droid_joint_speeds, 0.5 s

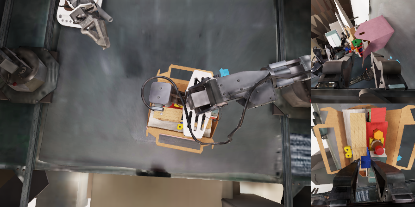R joints 20 9 -12 -3 87 28, -134 -65 245, 1 10 -99, 99 -15 0, 17. L joints 53 -8 43 -69 86 56, 49 174 214, -71 -63 -31, 44 -6 -90, 31. Camera -259 20 928, 20 0 -98, 6 -100 1

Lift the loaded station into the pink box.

[0.00, -0.02, 0.12, 0.00, -0.10, 0.01, 1.00, 0.00, 0.00, 0.00, 0.00, 0.00, 0.00, 0.54]
